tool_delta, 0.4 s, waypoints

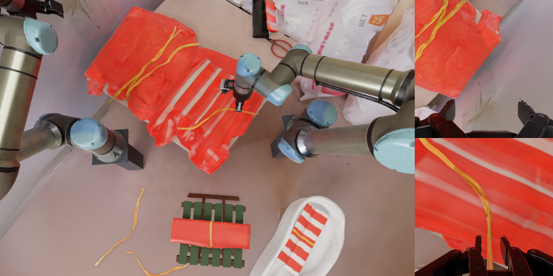R 132 986 439, 0 100 0, 19 0 98, 30. L -552 685 644, -4 88 46, -99 1 -10, 87. Camera 1514, -1 96 28, 100 1 0

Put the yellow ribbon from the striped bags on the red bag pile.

R504499541500500506501
